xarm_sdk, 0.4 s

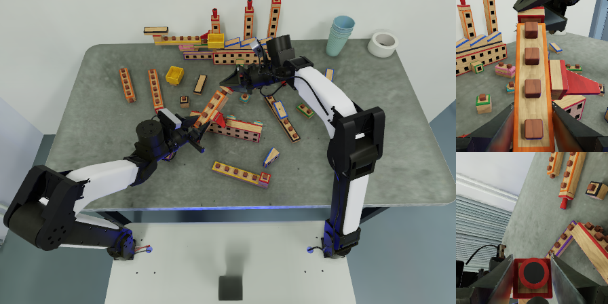R 423 4 225, 6 92 -39, 38 -38 -84, 31. L 339 73 166, 69 -70 -20, -71 -71 1, 31. Camera -125 -9 823, 48 1 -88, -1 -100 -1
right.set_servo_cartesian([423.4, 3.7, 225.2, -114.7, -21.9, 5.8])
right.set_gripper_position(299)
left.set_servo_cartesian([339.4, 72.8, 166.3, 176.5, -78.6, -41.6])
left.set_gripper_position(303)

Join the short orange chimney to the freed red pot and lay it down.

right.set_servo_cartesian([420.4, 6.8, 223.0, -114.7, -21.9, 5.9])
right.set_gripper_position(0)
left.set_gripper_position(0)
